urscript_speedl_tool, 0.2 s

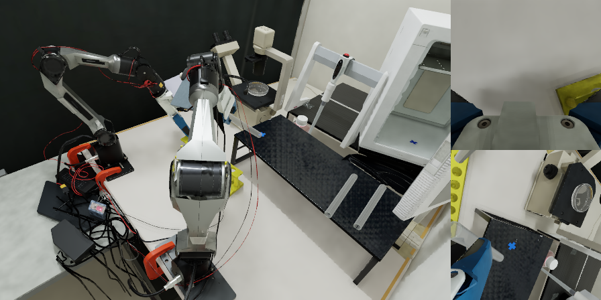R 42 488 703, 19 81 56, 35 -59 73, 17. L -121 691 906, 50 85 18, 46 -8 -89, 142. Camera 761, 5 67 74, 100 -7 0

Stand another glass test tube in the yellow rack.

speedl(in_tool([0.057, 0.005, -0.044, -0.01, 0.22, 0.66]), a=5) # right
rq_move(255) # right
speedl(in_tool([-0.001, -0.004, -0.001, 0.02, 0.01, 0.00]), a=5) # left
rq_move(0) # left
